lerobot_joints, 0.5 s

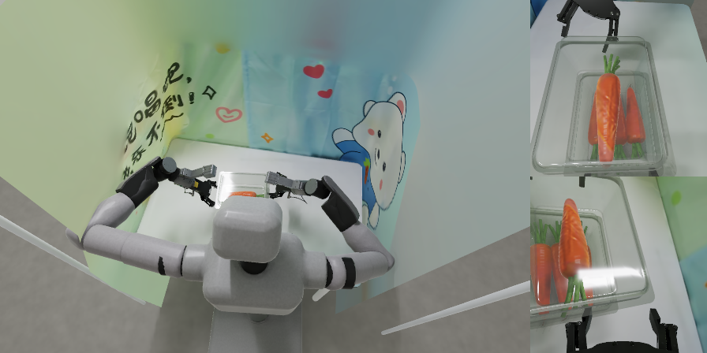R joints 22 43 -35 -117 2 41 48, 410 -33 154, 36 62 -70, 93 -21 30, 70. L joints -68 77 87 -105 -37 11 -59, 350 199 142, 1 -63 -78, -100 -2 0, 70. Camera -194 -33 1319, 48 3 -87, 7 -100 1
{"right_j1.pos": 22.3, "right_j2.pos": 43.1, "right_j3.pos": -35.2, "right_j4.pos": -117.3, "right_j5.pos": 1.8, "right_j6.pos": 41.1, "right_j7.pos": 48.2, "right_grip.pos": 100, "left_j1.pos": -68.3, "left_j2.pos": 77.5, "left_j3.pos": 86.6, "left_j4.pos": -105.2, "left_j5.pos": -37.4, "left_j6.pos": 10.8, "left_j7.pos": -59.4, "left_grip.pos": 100}

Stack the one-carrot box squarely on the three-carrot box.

{"right_j1.pos": 20.6, "right_j2.pos": 43.9, "right_j3.pos": -34.3, "right_j4.pos": -119.1, "right_j5.pos": 2.8, "right_j6.pos": 41.6, "right_j7.pos": 47.8, "right_grip.pos": 100, "left_j1.pos": -67.9, "left_j2.pos": 79.0, "left_j3.pos": 86.9, "left_j4.pos": -107.1, "left_j5.pos": -37.3, "left_j6.pos": 10.7, "left_j7.pos": -59.2, "left_grip.pos": 100}
